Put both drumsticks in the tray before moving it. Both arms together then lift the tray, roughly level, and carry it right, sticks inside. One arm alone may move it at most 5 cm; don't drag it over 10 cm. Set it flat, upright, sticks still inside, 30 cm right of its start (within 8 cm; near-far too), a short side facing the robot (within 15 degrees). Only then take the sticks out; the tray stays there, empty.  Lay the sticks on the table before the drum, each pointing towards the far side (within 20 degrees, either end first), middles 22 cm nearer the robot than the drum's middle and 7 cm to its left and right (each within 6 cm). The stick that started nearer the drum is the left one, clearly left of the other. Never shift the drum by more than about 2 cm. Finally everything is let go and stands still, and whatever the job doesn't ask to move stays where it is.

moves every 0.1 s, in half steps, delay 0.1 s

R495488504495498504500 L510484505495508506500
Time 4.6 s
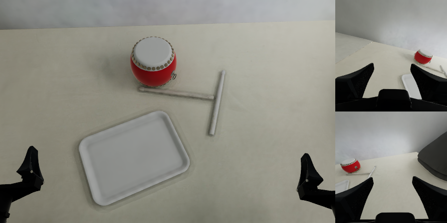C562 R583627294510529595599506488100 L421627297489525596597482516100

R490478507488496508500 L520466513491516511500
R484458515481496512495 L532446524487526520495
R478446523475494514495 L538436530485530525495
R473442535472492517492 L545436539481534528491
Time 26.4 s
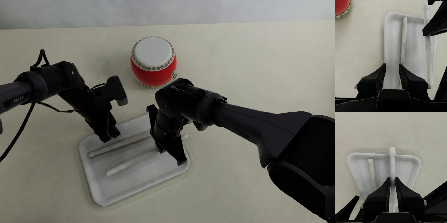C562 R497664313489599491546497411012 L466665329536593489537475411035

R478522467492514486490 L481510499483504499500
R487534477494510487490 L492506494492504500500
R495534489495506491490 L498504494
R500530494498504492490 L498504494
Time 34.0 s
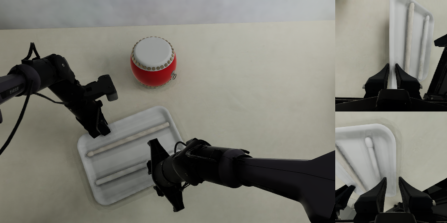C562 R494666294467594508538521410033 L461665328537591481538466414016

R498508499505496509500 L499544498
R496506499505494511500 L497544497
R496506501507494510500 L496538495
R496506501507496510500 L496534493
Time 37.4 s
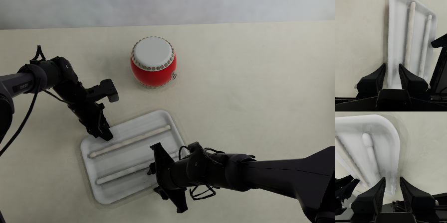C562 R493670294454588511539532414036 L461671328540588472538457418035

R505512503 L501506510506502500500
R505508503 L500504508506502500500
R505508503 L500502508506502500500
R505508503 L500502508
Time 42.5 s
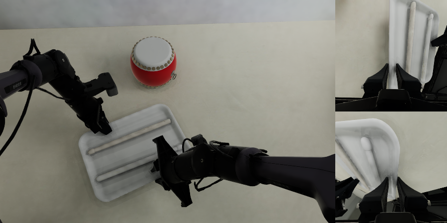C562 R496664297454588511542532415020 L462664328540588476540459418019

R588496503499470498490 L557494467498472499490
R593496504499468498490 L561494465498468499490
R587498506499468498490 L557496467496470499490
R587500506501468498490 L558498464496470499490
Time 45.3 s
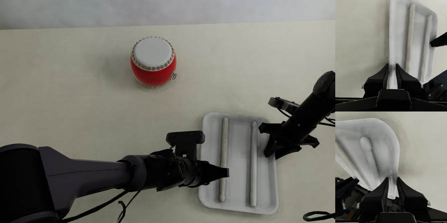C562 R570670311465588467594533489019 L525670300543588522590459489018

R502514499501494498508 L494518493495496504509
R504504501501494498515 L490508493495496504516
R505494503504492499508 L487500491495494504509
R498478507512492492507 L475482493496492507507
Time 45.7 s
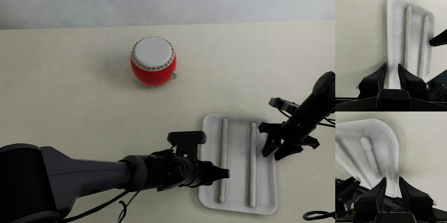C562 R570670311465588467594532486033 L525669300543587522590459487033

R491464513521494486500 L460470493498490513500
R484470517531498476500 L474478495505490524500
R477484515533498471500 L492492500511488530500
R476502518537500470500 L524506505516488533500
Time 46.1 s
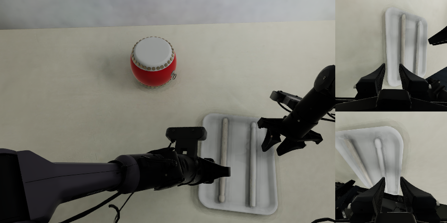C562 R568663313472593475596525486037 L524662300540588526592463484037

R479508521535498471500 L538518508516486533500
R487510519529496479500 L524528505510486528500
R491510517526496482500 L516530504505486524500
R491510517522494483500 L514528504503486518500
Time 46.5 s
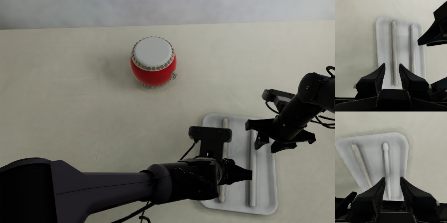C562 R564663314484598488598514484037 L533660301529589536595477481037

R492508517521494486500 L513526502501486516500
R492508517519492488500 L511526501500488515500
R494506514517492489500 L504528499500488513500
R496506514516490489500 L499528498500488513500
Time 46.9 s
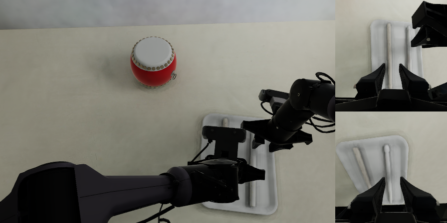C562 R563663315491599494598508482037 L538659302525589539596481482037

R498506513514490492500 L495530497499490511500
R494506514518490491500 L489528499498490509500
R488506516521490487500 L485528498498490509500
R485506519525492484500 L483528499497490509500
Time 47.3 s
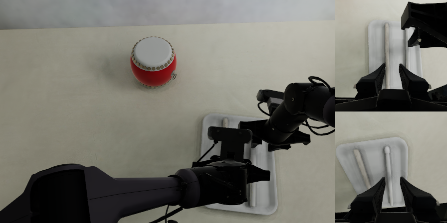C562 R562663316496600499598504481037 L540660302523589540597483482037

R489506518521492486500 L483528499496490507500
R492504515516490491500 L483528499496490507500
R495504512512488497500 L485524498497490505500
R495504510510486499500 L487516498497492505500
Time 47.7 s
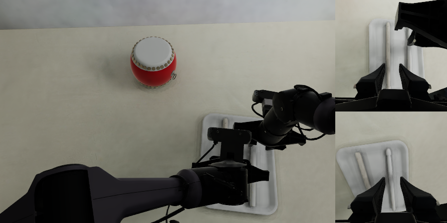C562 R561663317503600505598498478037 L539661302521589540597484484037

R495504510508486500500 L491508498
R495504510508486500500 L495504497
R496504507506486498500
R497502505504490499500
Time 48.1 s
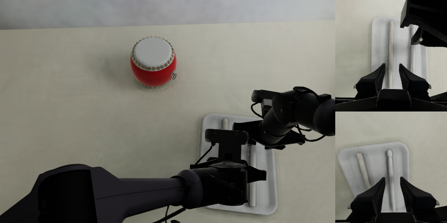C562 R560664317503600507598499481037 L538663302518590540598486487037

hold
hold
hold
hold
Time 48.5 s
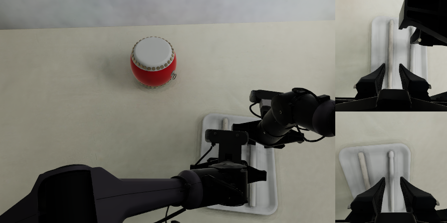C562 R560664318503600509599499484037 L538663302518590540598486487037

R499510511 L500514500
R500520521500498500500 L500528500500502500500
R500528521 L501534502
R497532520 L503534503
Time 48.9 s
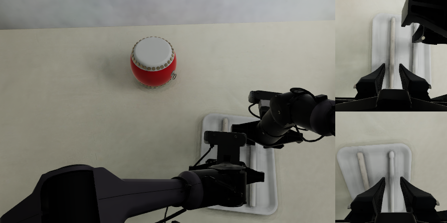C562 R560666318503600508599498486037 L537666301516591539598488487037

R498530515 L507526504
R500526513 L508520506
R500520508 L506520505
R501518504 L501526502
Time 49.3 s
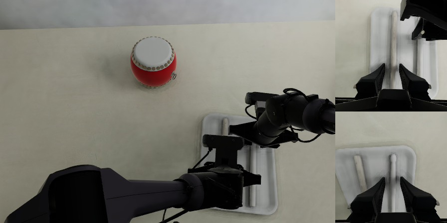C562 R560670320503600509599499487037 L537669301517590539598488487037

R501512502 L498526501
R502510499 L498524499
R503510497498502499463 L498524499498502501463
R503512497498502499463 L496524499498502501463
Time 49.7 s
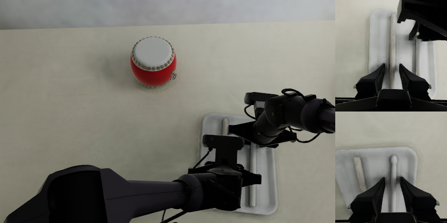C562 R559671321502599510599499487030 L537669302518590541598486486030

R503512497498502499478 L498522499498502501478
R503510497498502501489 L498520499498500501489
R503494497498502501489 L500500500498500501489
R501478498498502501489 L502480501498500501489
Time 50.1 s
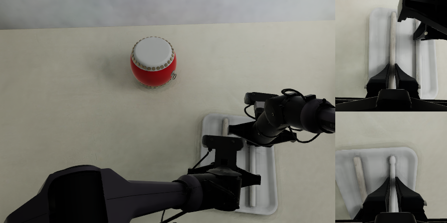C562 R560671321503599510599499487012 L537670302519589541598486486012

R501456498 L502456501
R501438498 L502432501
R502452499 L503436503
R502472499 L506448507
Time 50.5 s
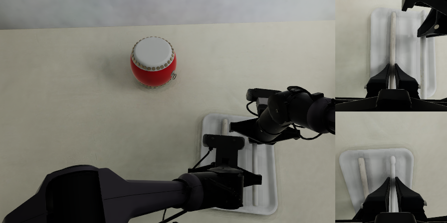C562 R559665321502599511599499487012 L537667301517591539598487487012

R502488499 L506466507
R502492501 L506474505
R501494504 L506476505
R501494504 L506476505
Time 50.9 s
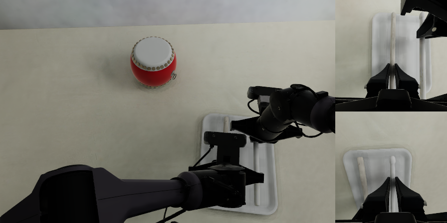C562 R560663321502599510599499487012 L537665301517591539598487486012

R501494504 L506478505
R501496502 L505484503
L503492503
hold
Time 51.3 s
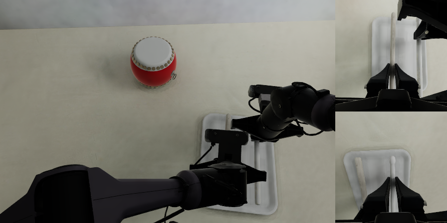C562 R560662321503599510599499487012 L538662301519590540598486486012

hold
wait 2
R484500517 L473502508499498502490
R469498536500498500490 L448502515499496504490
R450502544498496501490 L425506520499494504490
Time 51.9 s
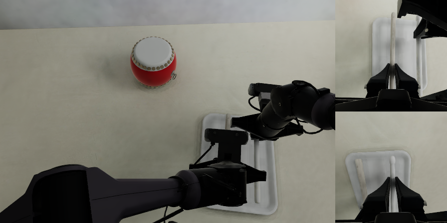C562 R559661323502599511599499487012 L536661302518590540598487486012

R440510536498494499490 L416512525500494506490
R437514527496494499490 L421512523501496504490
R432514524496496499490 L424512525502496501490
R430514525498496499490 L424512525502494501490
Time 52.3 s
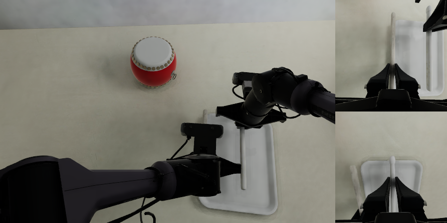C562 R550661330501599511600500490012 L522662305512591540599491490012

R430514523498496499490 L426512524502494501490
R430516523497494497490 L424512525501494504490
R430516523497494497490 L421512523
R431516522497494497490 L423512523501496504490
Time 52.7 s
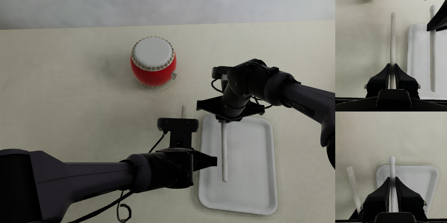C562 R538662335500599511600501493012 L509663310508591541600494494012

R431516522497494497490 L421512523501496504490
R432516524499494496490 L421514523501496504490
R433516522499494496490 L423512521501496504490
R435520519499492496490 L421514521
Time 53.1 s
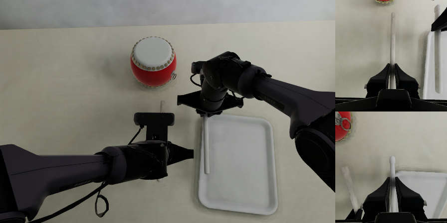C562 R526664340499599511600501496012 L495664314504591541600497498012

R436522517499492496490 L421514521501498504490
R443524513499494496490 L427514520501498504490
R447532505499494496490 L430524518501498504490
R449540498498496494490 L432532518499498504490
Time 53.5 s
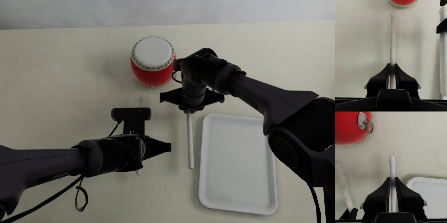C562 R515666344499599511600501500012 L482666318500591542600499502012

R465544487498496494490 L451540512
R481546478 L473546506
R495536483 L489540499
R500530487 L496532495
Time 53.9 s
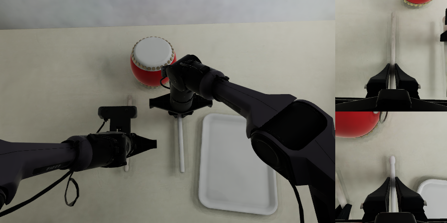C562 R509671342500600509600500503012 L474670321498591542600501503012

R501524496501500498516 L498520492498502501516
R501518498501500498516 L500516492498500501516
R501514498501500498516 L497512490498500501515
R503512495 L497510490
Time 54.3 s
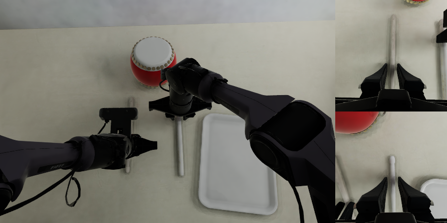C562 R509672341500600509600500502027 L474672321500590543600499502026

R503488495501500498516 L495486485496500501516
R502464493501500498514 L496462480496500501515
R503424491501500498507 L496426472496502501508
R503392491 L497402468
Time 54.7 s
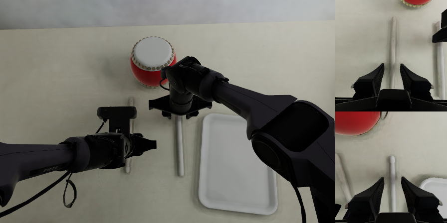C562 R509669341500600509600500502043 L474667320500590543600499503043

R502418493 L499430475
R501456496 L499468482
R503490495 L499498490
R503504497 L500504494
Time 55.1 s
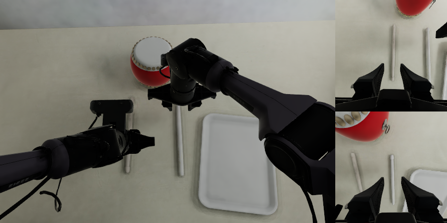C562 R509656340499600510600500502043 L473656317499591542600499503043

L503504495
L503504495
L501502496
L501502496
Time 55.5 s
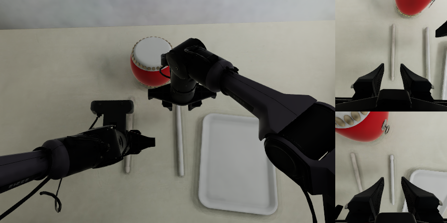C562 R509656341500600510600500502043 L474657317500591542600499502043

hold
hold
hold
hold
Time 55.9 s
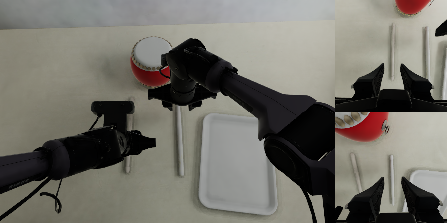C562 R510656341500599510600500502043 L474657317500591542600499502043

hold
hold
hold
hold
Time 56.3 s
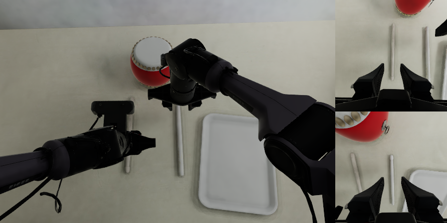C562 R509656341500599510600500502043 L474657317500591542600500502043

hold
hold
hold
hold
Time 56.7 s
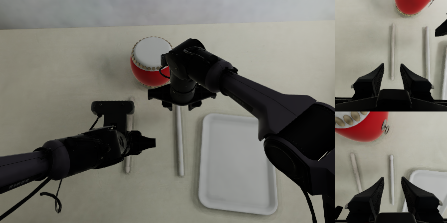C562 R510656341500599510600499502043 L474657317500591542600500502043

hold
hold
hold
hold
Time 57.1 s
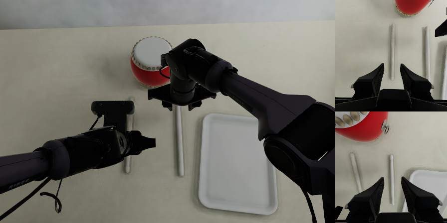C562 R510656341500599510600499502043 L474657317500591542600500502043

done
